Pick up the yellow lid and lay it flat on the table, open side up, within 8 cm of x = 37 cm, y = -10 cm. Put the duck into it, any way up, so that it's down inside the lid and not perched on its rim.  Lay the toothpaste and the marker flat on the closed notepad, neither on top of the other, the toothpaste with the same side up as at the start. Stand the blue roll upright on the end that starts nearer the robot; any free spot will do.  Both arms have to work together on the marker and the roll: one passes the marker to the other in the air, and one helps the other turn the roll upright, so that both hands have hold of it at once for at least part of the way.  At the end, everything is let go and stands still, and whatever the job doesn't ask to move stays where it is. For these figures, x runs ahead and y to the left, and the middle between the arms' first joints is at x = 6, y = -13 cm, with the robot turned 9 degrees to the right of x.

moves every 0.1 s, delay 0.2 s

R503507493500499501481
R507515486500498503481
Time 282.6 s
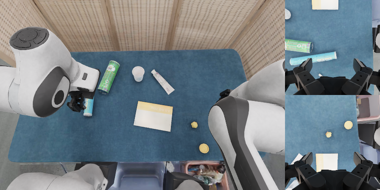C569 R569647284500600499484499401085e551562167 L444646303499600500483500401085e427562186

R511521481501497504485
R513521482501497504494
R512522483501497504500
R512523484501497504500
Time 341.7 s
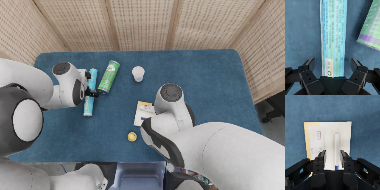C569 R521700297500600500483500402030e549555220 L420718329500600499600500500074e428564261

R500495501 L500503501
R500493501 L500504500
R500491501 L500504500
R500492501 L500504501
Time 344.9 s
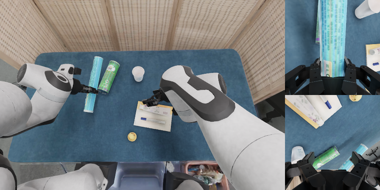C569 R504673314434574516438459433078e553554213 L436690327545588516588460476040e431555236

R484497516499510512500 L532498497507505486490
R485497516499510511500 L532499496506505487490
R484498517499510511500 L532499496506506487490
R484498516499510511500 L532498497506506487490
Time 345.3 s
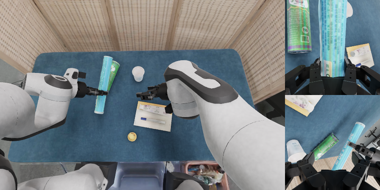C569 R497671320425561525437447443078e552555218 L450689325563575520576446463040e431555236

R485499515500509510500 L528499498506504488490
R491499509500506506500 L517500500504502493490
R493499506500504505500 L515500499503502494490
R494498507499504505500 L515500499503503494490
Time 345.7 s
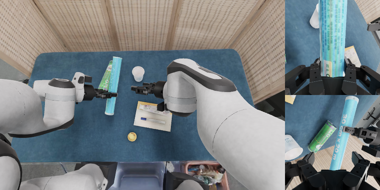C569 R491670326421550535439437453078e550556223 L463688324577561520562437453040e431556241

R494500507500504505500 L516501499503503494490
R495502506500503503500 L512501500502502496490
R496500504500502502500 L509499500502501496490
R496500503499502502500 L507500500502501497490
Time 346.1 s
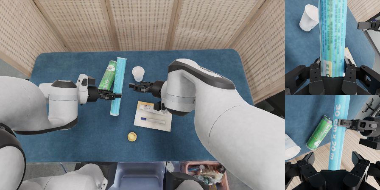C569 R489669329420545540441432457078e550557225 L469688323582554519555435448040e431557244

R496500503 L507501500502501497490
R496501502500502502500 L508500500501501497490
R497500504 L508500500501501497490
R498501502500501502500 L506501500501501498490
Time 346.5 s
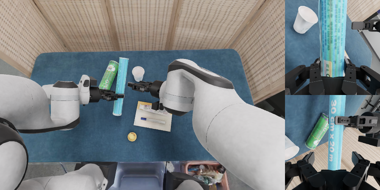C569 R487669330420543542441430459078e549557226 L472687322585550519551434445040e431557245

R498501501 L503501501
L501501501
L501500501
hold
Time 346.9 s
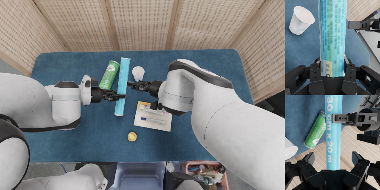C569 R486669330419541543443429460078e549557227 L474687322586547518549433444040e431557247

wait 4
R493504504
R486507507
R480510511
R481509510
R489505507
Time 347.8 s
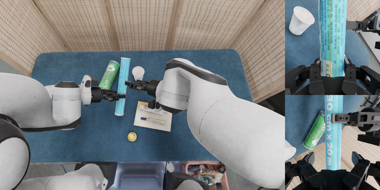C569 R483671332419541542443429460078e548558230 L474687322586547518549433444040e431557247

R491504506
R491504506
R489505506
R491505504
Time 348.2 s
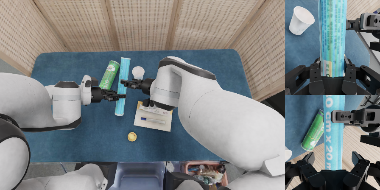C569 R477673335419541542443429460078e546561235 L474687322586547518549433444040e431557247

R495502503
R495502503
R495503503
R494503503
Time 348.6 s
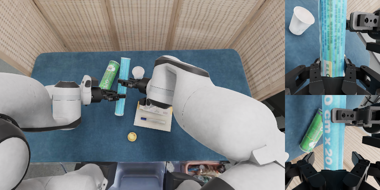C569 R474675337419541542443429460078e544562238 L474687322586547518549433444040e431557247

R494503503
R495501502
R498501501
hold
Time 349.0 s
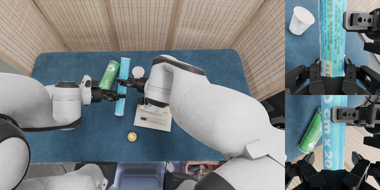C569 R472676338419541542443429460078e543563240 L474687322586547518549433444040e431557247

hold
hold
R500500500500501500460
R500500500500501500460
R499500500500500500460
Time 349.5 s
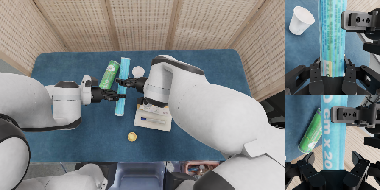C569 R472676338419541543442429460076e543563240 L474687322586547518549433444040e431557247

R500500500500500500460
R500500500500500500460
R500500500500500500460
R500500500500500500460
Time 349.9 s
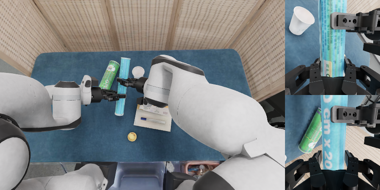C569 R472676338420541543442429460044e543563240 L474687322586547518549433444040e431557247

R500500500500500500460
R500500500500500500460
R500498498504500499490 L500500500504500499490
R499497497507500498490 L501500500508500498490
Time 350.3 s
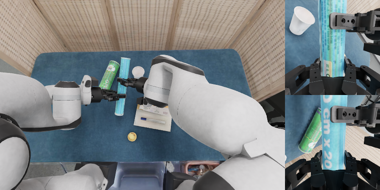C569 R472676338420541543442429460041e543563240 L474687322586547519549433444040e431558247

R499495494512500498490 L501501499512500497490
R499494492515500498490 L500501499515500497490
R499494491516500497490 L501501499516500496490
R499495490516500497490 L501501499516500496490
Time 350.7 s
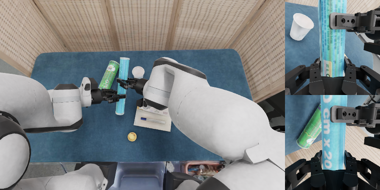C569 R471675337420537548441436451041e543562238 L474688323587543525548440435040e430558248

R499495491517500497490 L501500500517500496490
R499495490517501498490 L501501499517500497490
R499497489517501497490 L501501498517500496490
R498497489517500497490 L501501499516500496490
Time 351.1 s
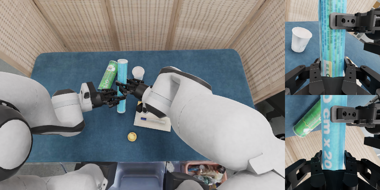C569 R471672334422527556439453437041e543561235 L474688323589532534545456422040e429560253

R498498489517500497490 L501501499516500496490
R499499489517500497490 L501501499517501496490
R499500489517501497490 L501502499517501496490
R498502489516500497490 L501503499516500496490
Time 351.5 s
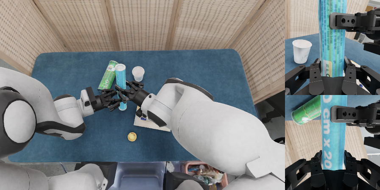C569 R471670329423516561437473427041e543561234 L474689323590518540544475414040e426564261

R499504490515500498490 L501504499515500497490
R499505490515500498490 L500504499515500497490
R499503494509501499490 L500502499509501498490
R499506498 L500504498
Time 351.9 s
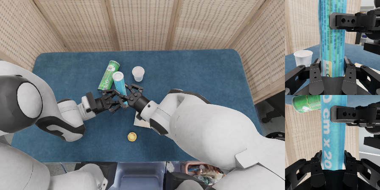C569 R470671325423504564436494423041e542562237 L475690323590504543544495410040e422570270

R499505501 L499503500
R499507500501500500490 L499506500501500500490
R499509499 L500508499
R499507499 L500506499
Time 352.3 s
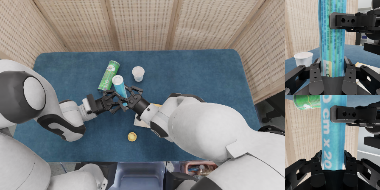C569 R470673323423501564436499423041e541563239 L475692323590501543543499410040e421574274

R499506500 L500504500
R499505501 L499504500
R499504500e504503507 L499503500
R499502500e504502505
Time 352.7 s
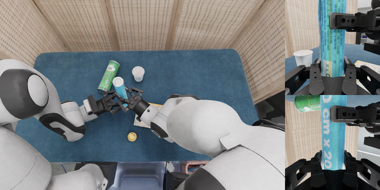C569 R470675323423500564436499423041e540565242 L475695323590501543543500410040e421576276

hold
hold
hold
R500501500500500500540 L500500499
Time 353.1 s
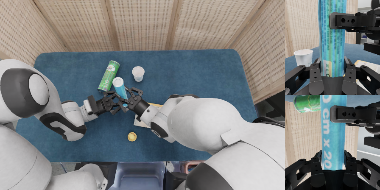C569 R470676323423500564436499423041e541565243 L475695323590501543543500410040e420577277

R500502500500500500540 L500501499
R500502500500500500540
R500500500501500500532
R500498501501500500523
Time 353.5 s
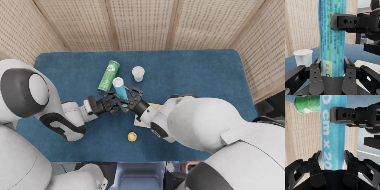C569 R470677323423500564436499423053e541566244 L475695323590501543543500410040e420577277

R500499500500500500515
R500500500500500500507
hold
hold
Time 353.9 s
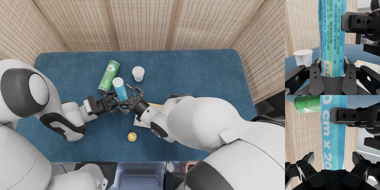C569 R470677323423500564436500423080e541566244 L475695323590501543543500410040e420577277

R501499500 L500501500501500500540
L500501500501500500540
R501500499 L499501500500500500540
L499499500500500500532
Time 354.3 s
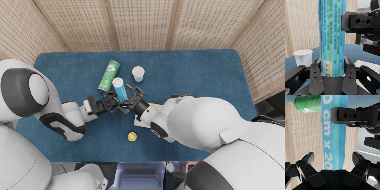C569 R470677323423500564436500423080e541566244 L475696323590500543543500410044e420577277

R508500492 L489499495500500500524
R516499486 L480499491500500500515
R524498481 L471497488500500499507
R526496481 L471495488
